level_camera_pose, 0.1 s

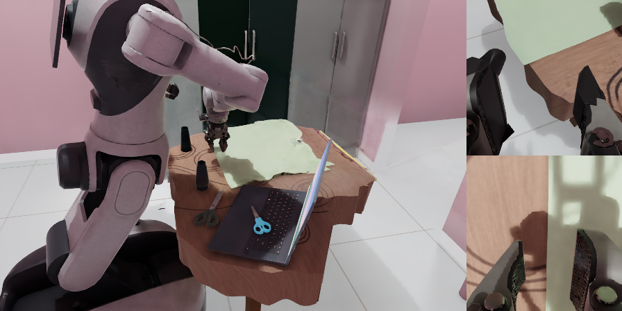R -64 706 1231, -5 98 17, 96 0 29, 30. L -259 570 1477, 92 36 -15, -16 -1 -99, 39. Camera 754, 0 51 86, 100 0 0
R484677558495598517596500529030 L435643619592536485484499401039

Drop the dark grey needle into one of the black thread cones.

R485664555495598517596500528030 L435643619592536485484499401040
